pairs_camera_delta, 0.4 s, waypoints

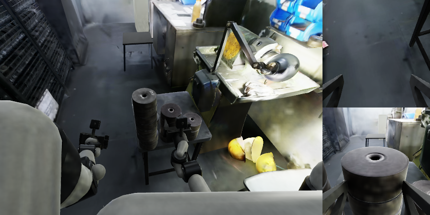R 54 59 724, -20 -67 71, 98 -11 17, 70. L -345 163 857, -15 -5 99, 98 15 16, 89. Base. Camera 723, 4 -72 -69

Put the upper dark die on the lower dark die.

R: position x=+12 y=+14 z=-19 grip=+20 | L: position x=+1 y=+0 z=+0 rotation rx=-0.5 ry=+0.1 rz=+0.2 | base forward=+0 left=+0 turn_left=+0.0
